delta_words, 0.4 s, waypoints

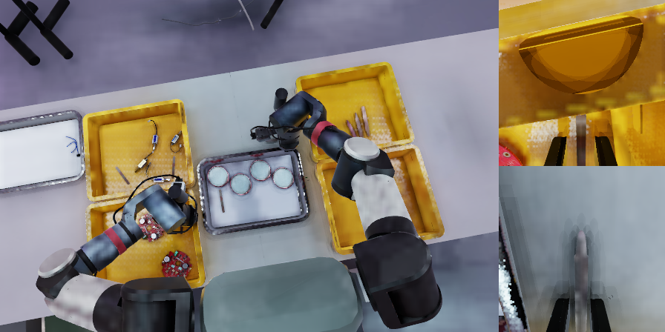R 115 1155 404, 0 100 3, -15 -3 99, 14. L -230 1151 129, 1 100 0, 100 -1 -3, 19. Camera 1168, -1 97 26, 100 1 0

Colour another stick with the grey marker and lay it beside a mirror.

R left 1 tipaway 0 close 1 L down 3 near 1 tipaway 0 open 1
